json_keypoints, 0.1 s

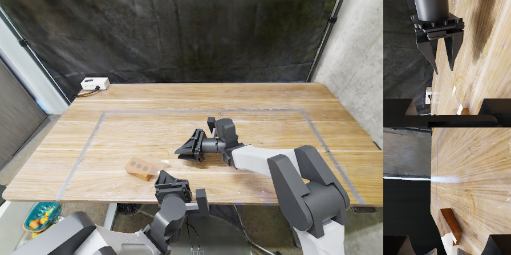R 446 85 75, 25 93 -28, 3 -30 -95, 29. L 355 134 81, 98 0 -20, -20 -16 -97, 29. Camera 64 27 627, 69 2 -73, 1 -100 -2
{"right": {"points": [415.2, -26.0, 108.5, 444.8, 92.4, 98.1, 446.3, 77.6, 51.1]}, "left": {"points": [237.8, 134.2, 105.6, 350.4, 130.0, 57.4, 360.3, 137.6, 104.7]}}

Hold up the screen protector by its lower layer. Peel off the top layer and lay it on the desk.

{"right": {"points": [415.7, -21.7, 82.1, 440.4, 98.1, 74.4, 438.3, 85.2, 26.5]}, "left": {"points": [234.8, 140.4, 83.1, 345.3, 138.1, 30.2, 357.2, 140.0, 78.2]}}
